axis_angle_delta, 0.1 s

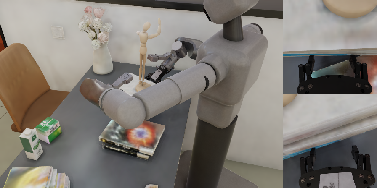R 372 21 88, 22 77 -60, 96 -28 0, 70. L 338 221 95, 0 -67 -74, -100 0 0, 70. Camera -317 921 892, 50 -62 -60, -78 -63 0

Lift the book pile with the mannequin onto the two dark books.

right position: -1.5 3.1 1.9; rotation: 0.65 -0.07 0.76 5.4
left position: -1.4 -1.0 1.2; rotation: -0.95 -0.14 -0.28 2.9
